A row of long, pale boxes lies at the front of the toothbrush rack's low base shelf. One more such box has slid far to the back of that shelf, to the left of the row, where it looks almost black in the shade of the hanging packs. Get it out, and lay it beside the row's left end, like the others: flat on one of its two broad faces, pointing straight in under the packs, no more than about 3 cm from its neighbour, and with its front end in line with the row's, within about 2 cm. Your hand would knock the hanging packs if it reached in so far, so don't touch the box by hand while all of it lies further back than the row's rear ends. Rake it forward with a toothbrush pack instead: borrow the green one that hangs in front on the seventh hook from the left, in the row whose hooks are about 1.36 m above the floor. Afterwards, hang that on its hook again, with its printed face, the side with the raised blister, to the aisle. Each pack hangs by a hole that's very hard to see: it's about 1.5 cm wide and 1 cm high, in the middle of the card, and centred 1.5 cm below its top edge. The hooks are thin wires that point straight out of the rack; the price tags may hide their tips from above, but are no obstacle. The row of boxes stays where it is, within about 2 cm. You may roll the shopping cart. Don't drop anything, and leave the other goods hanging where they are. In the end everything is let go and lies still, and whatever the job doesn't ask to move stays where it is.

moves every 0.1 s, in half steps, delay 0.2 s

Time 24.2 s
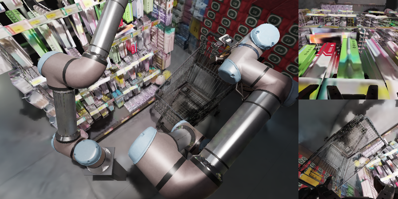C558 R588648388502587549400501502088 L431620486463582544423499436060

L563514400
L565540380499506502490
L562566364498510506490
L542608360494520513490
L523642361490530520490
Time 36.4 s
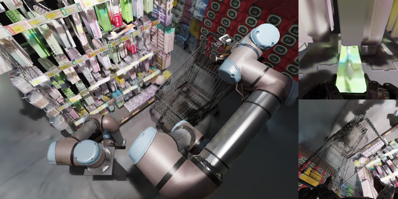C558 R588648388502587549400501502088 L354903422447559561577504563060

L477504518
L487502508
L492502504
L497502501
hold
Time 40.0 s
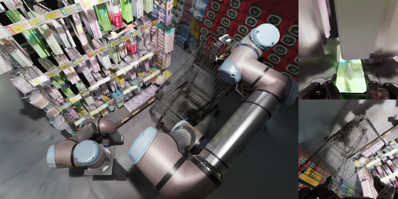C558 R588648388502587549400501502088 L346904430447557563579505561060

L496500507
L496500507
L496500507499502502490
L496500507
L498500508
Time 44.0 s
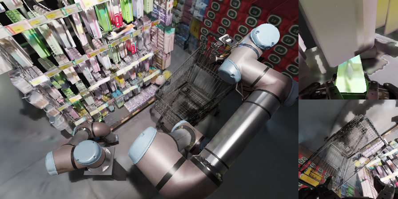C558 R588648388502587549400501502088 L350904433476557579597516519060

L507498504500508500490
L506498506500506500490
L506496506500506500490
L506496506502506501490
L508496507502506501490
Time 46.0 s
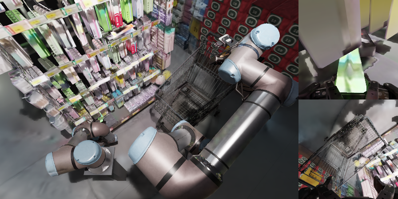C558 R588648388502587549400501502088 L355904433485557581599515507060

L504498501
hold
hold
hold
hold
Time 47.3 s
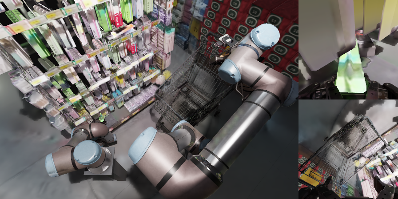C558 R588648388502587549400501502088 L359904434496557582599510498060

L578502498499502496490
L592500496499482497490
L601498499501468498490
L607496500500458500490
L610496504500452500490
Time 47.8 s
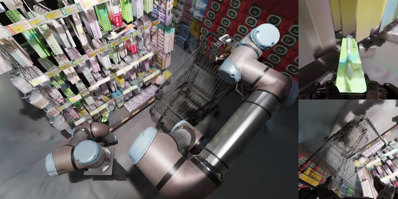C558 R588648388502587549400501502088 L369905434503557582600506492060

L611494508502450501490
L611494514502448501490
L611494521502446501490
L609494526502446501490
L609494533502446501490
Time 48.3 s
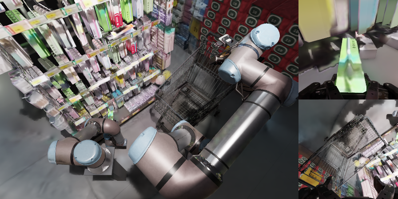C558 R588648388502587549400501502088 L385905435484558580599506516060

L609494539502444501490
L600494540502448501490
L594494542502452501490
L580494540502460501490
L566494538502466501490
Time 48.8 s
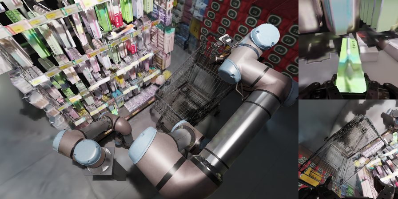C558 R588648388502587549400501502088 L401905440462558572590505543060

L555494532502472501490
L545494529501476503490
L533496523501482503490
L522496516502488501490
L513496511502494501490
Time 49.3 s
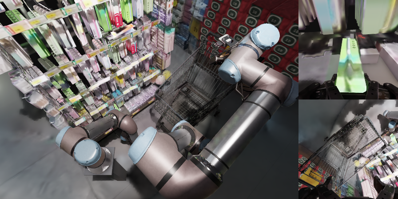C558 R588648388502587549400501502088 L411905444450557565581505558060

L508496507
L505496506
L503496505
L503496505
L501498503
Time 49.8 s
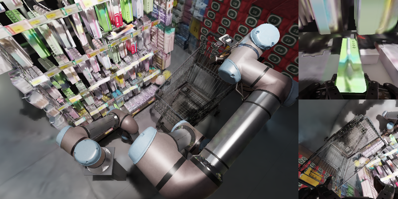C558 R588648388502587549400501502088 L413905446447557563579505561060

hold
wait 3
L495490496
L489478494499500497490
L486456504497500491490
L484436512495500484490
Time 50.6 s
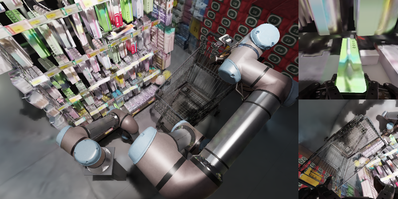C558 R588648388502587549400501502088 L413904446447557563579505561060

L501434542493500481490
L518438569491500482490
L526454590492500485490
L528470603493500489490
L521484593490500491490
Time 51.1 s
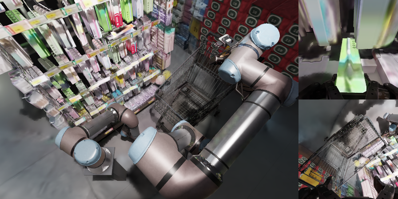C558 R588648388502587549400501502088 L413896450452562562579501561060

L514492580488500490490
L508494555485500487490
L504496533481500486490
L508488509482500484490
L512482489480500485490
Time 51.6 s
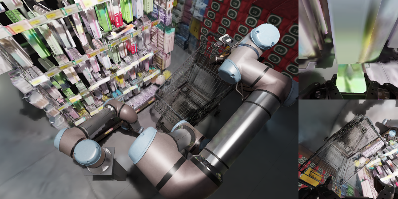C558 R588648388502587549400501502088 L416893463455568558579500561060

L521474473480500483490
L527468462480500483490
L537472451483500486490
L543478442487498489490
L550486434490500493490
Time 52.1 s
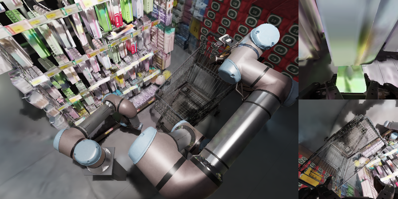C558 R588648388502587549400501502088 L418890462461577551579499561060

L555490432493500496490
L550494436
L545494445
L532500460505500504490
L521504473512500510490
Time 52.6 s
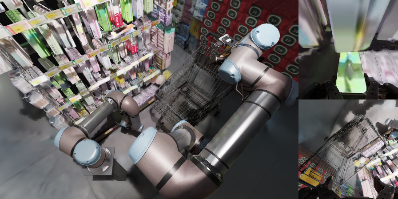C558 R588648388502587549400501502088 L425888453464581547579499561060

L508512473520500515490
L496520465525500521490
L481522435523500520490
L470524404522500517490
L460524387516500516490
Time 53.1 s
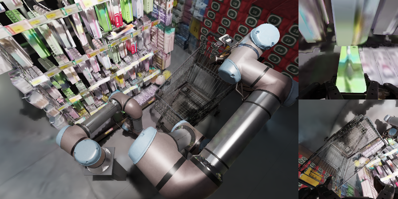C558 R588648388502587549400501502088 L429888448460575553579499561060

L455522377513500512490
L461518393510500509490
L467514412506500506490
L477510440505500506490
L483506461
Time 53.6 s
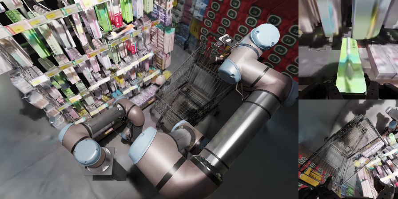C558 R588648388502587549400501502088 L424891434455567559579500561060

L488504477
L492504487
L494504492
L496504492
L497502495
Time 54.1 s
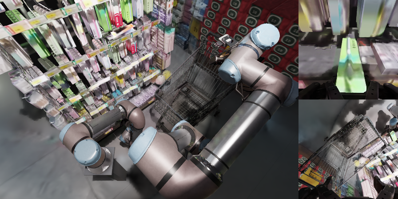C558 R588648388502587549400501502088 L422892428454565560579500561060

L497502497
hold
hold
hold
hold
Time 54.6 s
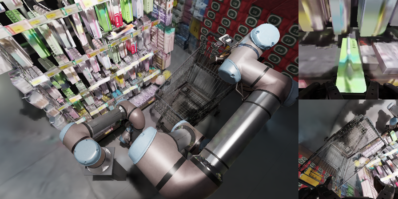C558 R588648388502587549400501502088 L421892427454565560579501561060

hold
L504496514499500497490
L508494528497500497490
L517486560494500494490
L527480593490500491490
L528480616490500491490
L529480633491498489490
L524482623490498486490
L518484609488498486490
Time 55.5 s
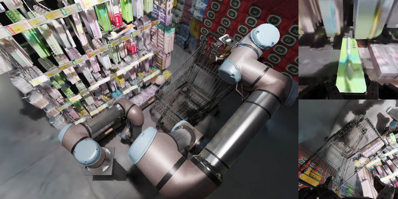C558 R588648388502587549400501502088 L423891436456569557579500561060

L511484577481500481490
L508482549476500478490
L512484521477500480490
L516486501482500484490
L521488486488500490490
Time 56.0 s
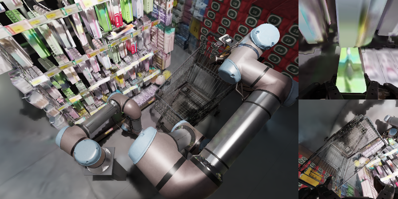C558 R588648388502587549400501502088 L426889450461577551579499561060

L524492478494500494490
L518498483504500501490
L514504488513500511490
L507508483522500517490
L498516472527500521490
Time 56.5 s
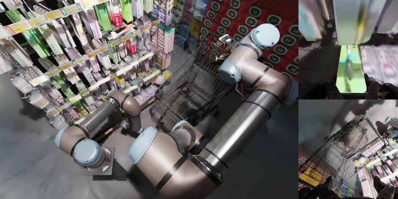C558 R588648388502587549400501502088 L428888449465581547579498562060

L489516436525500521490
L479518401521500519490
L474516378518500516490
L469516366514500515490
L474512385509500511490
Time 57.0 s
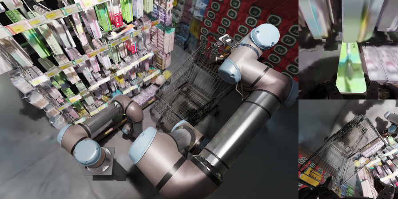C558 R588648388502587549400501502088 L427890442458572556579499561060

L478508405508500509490
L485504436505500506490
L491502462
L496500480
L499500489
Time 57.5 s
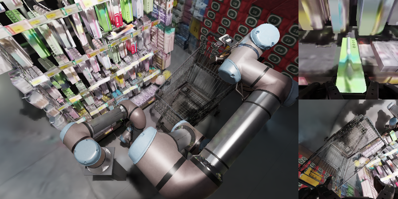C558 R588648388502587549400501502088 L424892426454566559579500561060

L499500496
hold
hold
hold
hold
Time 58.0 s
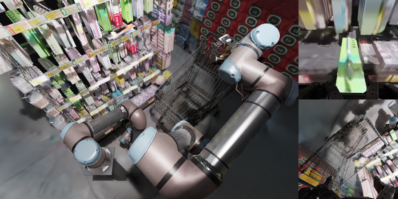C558 R588648388502587549400501502088 L423892424453566559579501561060

L497492489
L497486478
L508474450
L521464429
L545450403501500496490
L563440381501498496490
L562404390507488490490
L558374403512476483490
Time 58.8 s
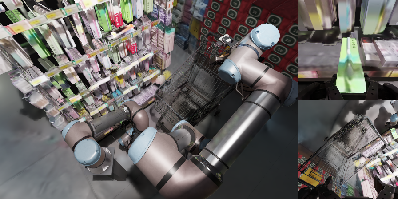C558 R588648388502587549400501502088 L425888415454566559579500561060

L543332432517462472490
L528302457522452465490
L519282474524446457490
L513270485527442456490
L508264494527440454490
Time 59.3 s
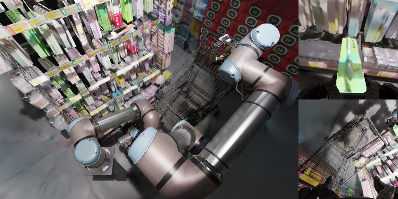C558 R588648388502587549400501502088 L433868402453567557569488571060

L506262500530438453490
L504262508530436453490
L504262514532436451490
L504264520532436451490
L502264526534436452490
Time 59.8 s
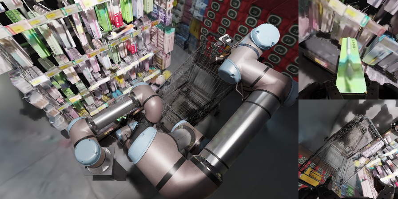C558 R588648388502587549400501502088 L435833402452570552539463585060

L500266532534436452490
L501266536534434452490
L501266538534434452490
L500264540536434453490
L500264540536434453490
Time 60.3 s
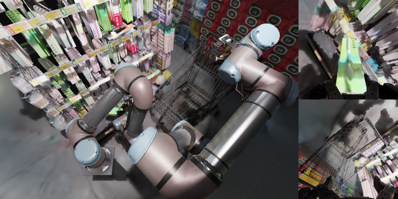C558 R588648388502587549400501502088 L436798406453573549498444583060

L500264540536436453490
L500264540536436453490
L500264540536436453490
L501262542536436453490
L501262542536436453490
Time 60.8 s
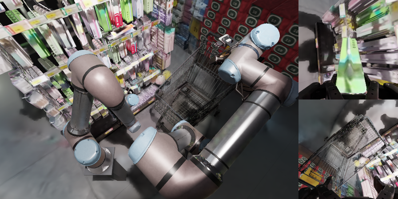C558 R588648388502587549400501502088 L436763412455576547458435563060

L501262542536434453490
L501260542536434453490
L503262545534436452490
L501262549534436454490
L503264556533438456490
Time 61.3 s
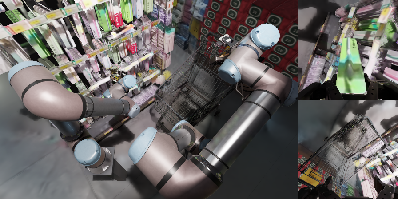C558 R588648388502587549400501502088 L437728419458577547426440531060

L503266562532440458490
L507270569530442459490
L509274576529444461490
L511278585527446462490
L511280592526446464490
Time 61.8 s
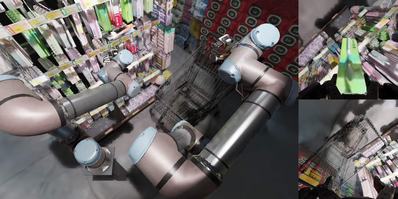C558 R588648388502587549400501502088 L438694428460579547410457496060

L514286601524448466490
L514290607521450467490
L516292614520452469490
L517294619518454470490
L516300621517456472490
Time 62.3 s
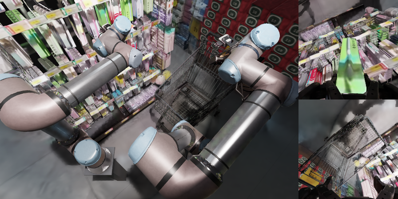C558 R588648388502587549400501502088 L441662443462580547409476466060

L514306620517456474490
L502336614514464477490
L491364606512470481490
L474398603509480486490
L462424599505486491490
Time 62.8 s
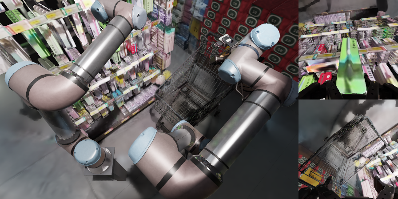C558 R588648388502587549400501502088 L444633461463581546417493445060

L450446599504492495490
L443460599
L446472584
L452480571
L466486546
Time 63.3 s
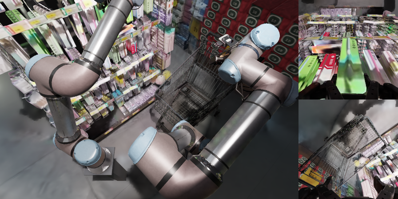C558 R588648388502587549400501502088 L438621476463581545421499439060

L478492529
L487494515
L494496506
L495498503
hold
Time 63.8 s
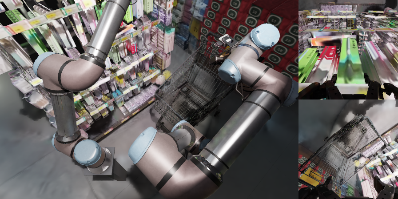C558 R588648388502587549400501502088 L434619483463581545421499438060

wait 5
L500500500
L499500502
L497500503
L496498505
L494498506
L496500507
L494500506
L496500505
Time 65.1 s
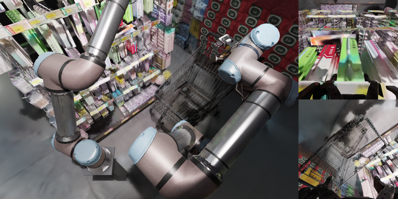C558 R588648388502587549400501502088 L433619484463581545421499438060

L496500507
L496500507
L496500507
L496502507
L496502507
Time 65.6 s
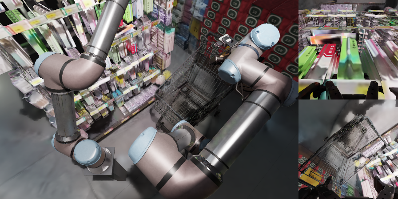C558 R588648388502587549400501502088 L432619485463581545421499438060

L494502506
L494500506
L494500506
L496500507
L496500507
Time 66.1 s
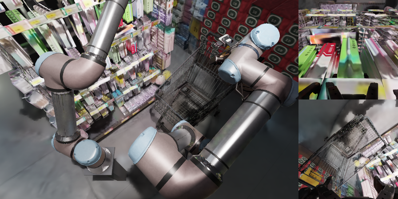C558 R588648388502587549400501502088 L431619486463581545421499438060

L496500507
L496500507
L496500507
L496502505
L499502504
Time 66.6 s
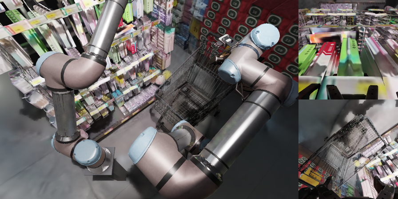C558 R588648388502587549400501502088 L430619487463581545421499438060

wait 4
L496502505
L492502512
L489504515
L486504519
L489504513500500500516
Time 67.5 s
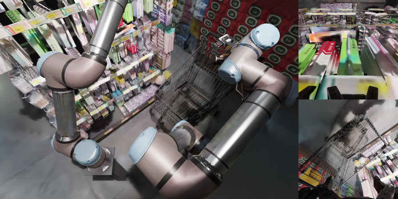C558 R588648388502587549400501502088 L430619488463581545421499438060

L493502510500500500516
L496502505500500500516
L497500503500500500516
L497500501500500500513
hold
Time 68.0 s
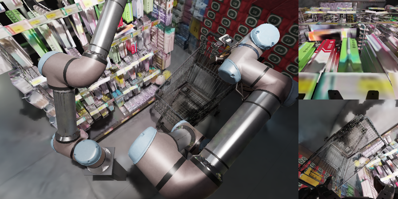C558 R588648388502587549400501502088 L428620490463581545421499438070

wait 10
L510500488
L517500478
L532500460
L543496444
L554498429
L565498416
